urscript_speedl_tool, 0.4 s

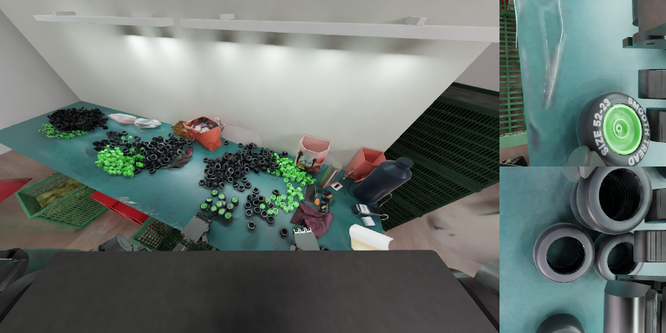R 262 850 190, -1 100 0, -49 -1 -87, 38, tips -59 -65 137, -69 -116 136, -40 -122 128, -6 -90 64. L -257 869 274, 0 100 1, -1 -1 100, 36, tips -57 86 125, -64 134 124, -37 148 126, -11 105 32. Base. Camera 897, 0 75 66, 100 0 0

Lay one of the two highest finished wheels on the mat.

speedl(in_tool([-0.001, -0.002, 0.007, 0.00, 0.00, -0.01]), a=5) # right
rq_move(183) # right
set_thumb([0.000, 0.000, 0.000]) # right
set_index([0.000, 0.000, 0.000]) # right
set_middle([0.000, 0.000, 0.000]) # right
set_ring([0.000, 0.000, 0.000]) # right
speedl(in_tool([0.000, 0.001, 0.008, 0.00, 0.00, 0.00]), a=5) # left
rq_move(185) # left
set_thumb([0.000, 0.000, 0.000]) # left
set_index([0.000, 0.000, 0.000]) # left
set_middle([0.000, 0.000, 0.000]) # left
set_ring([0.000, 0.000, 0.000]) # left
set_base([0.000, 0.000, 0.000])
